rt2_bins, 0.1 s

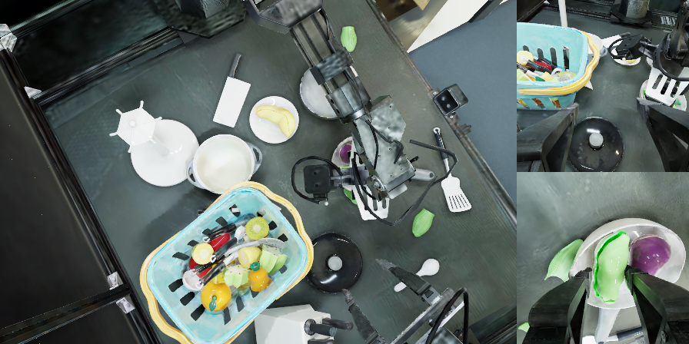R -71 37 33, -13 -11 -99, -42 -90 15, 32. L 54 175 173, 16 -93 -34, -97 -21 12, 59. Camera 162 39 759, -9 -15 -99, -86 50 0

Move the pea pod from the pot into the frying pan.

0 128 128 128 128 128 128 53 128 128 128 128 128 128 0
